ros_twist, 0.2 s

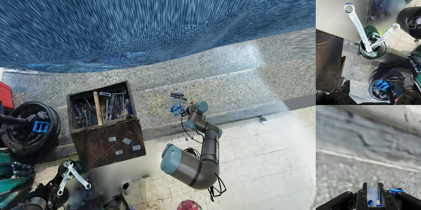R 325 -498 30, 15 15 -98, 11 98 17, 24. L 373 370 421, 48 1 -87, 0 100 1, 88. Camera 220 -188 1347, 21 -12 -97, -53 -85 -1

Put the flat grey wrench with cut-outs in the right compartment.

right_twist: {linear: {x: 0.004, y: 0.006, z: 0.164}, angular: {x: 0.00, y: 0.00, z: 0.00}}
right_gripper: {position: 0.000}
left_twist: {linear: {x: 0.000, y: 0.000, z: 0.000}, angular: {x: 0.00, y: 0.00, z: 0.00}}
left_gripper: {position: 0.088}
